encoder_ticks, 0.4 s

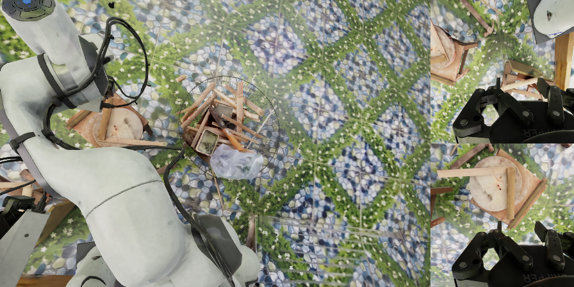R joints 47 31 -20 -78 12 108 35, 599 183 450, -1 3 -100, 17 99 2, 64. L joints 3 -60 16 -158 14 98 -63, 234 302 503, 0 0 -100, -94 34 0, 71. Camera 338 -24 1112, 14 -26 -95, -4 -97 26
2581,2403,1822,1162,2187,3276,2443,64,2077,1365,2225,249,2206,3166,1331,71

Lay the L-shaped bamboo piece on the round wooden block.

2592,2380,1816,1130,2168,3281,2448,65,2076,1365,2225,249,2206,3166,1331,70
